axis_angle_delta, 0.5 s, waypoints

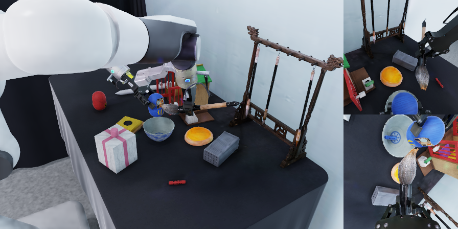R 560 -183 173, 31 32 -90, 57 69 44, 22. L 495 -41 139, 51 -63 -59, -66 -72 20, 56. Camera 178 -813 621, 38 75 -54, 90 -45 0

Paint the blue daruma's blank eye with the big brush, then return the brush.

right position: 0.3 1.0 -0.3; rotation: -0.30 -0.54 -0.79 2.4; gripper: 1.0
left position: 0.0 0.0 0.0; rotation: 0.22 -0.85 0.48 0.1; gripper: 4.6
